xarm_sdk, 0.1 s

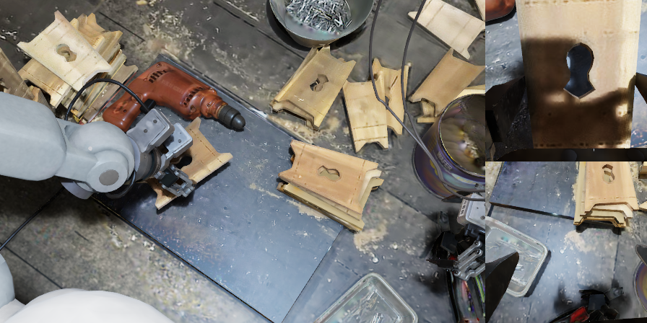R 441 -141 242, -14 52 -84, 97 26 0, 100. L 323 291 116, 35 -8 -93, -25 -97 -1, 90. Camera 114 5 1186, 25 17 -95, 57 -82 0
right.set_servo_cartesian([441.1, -140.5, 241.9, 179.8, -32.7, 105.3])
right.set_gripper_position(840)
left.set_servo_cartesian([322.9, 291.0, 116.4, -179.5, -21.3, -14.6])
left.set_gripper_position(752)

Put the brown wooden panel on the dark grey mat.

right.set_servo_cartesian([441.1, -140.3, 242.0, 179.8, -32.6, 105.3])
right.set_gripper_position(850)
left.set_servo_cartesian([310.5, 309.8, 110.1, -180.0, -22.0, -7.1])
left.set_gripper_position(577)
